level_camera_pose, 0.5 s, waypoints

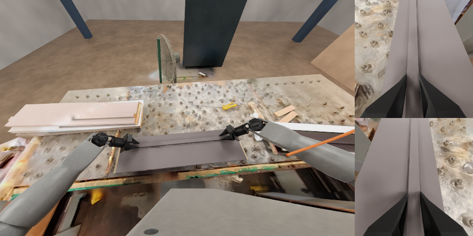R 309 657 261, -70 72 -7, -9 0 100, 27. L -269 659 206, 72 69 7, 9 0 -100, 27. Base. Camera 724, 0 84 54, 100 0 0
R577664315430572493491500600027 L433665301572569507509500400027 B500500500

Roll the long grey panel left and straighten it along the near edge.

R577664315430571494491500600016 L431664302571570506509500400000
